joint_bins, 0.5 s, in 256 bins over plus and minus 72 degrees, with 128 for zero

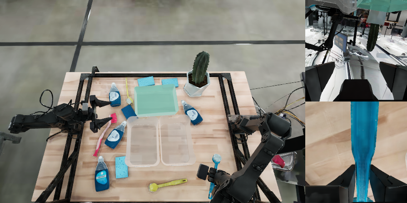R joints 55 109 82 -74 6 -15, -237 -266 94, 22 -2 -98, 33 94 6, 14. L joints 2 1 1 -1 -9 -7, 37 223 201, 19 -98 2, 97 19 -13, 80. Camera -255 13 928, 42 1 -91, 0 -100 -1

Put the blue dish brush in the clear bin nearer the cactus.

87 107 121 130 125 53 0 128 128 128 128 128 128 255
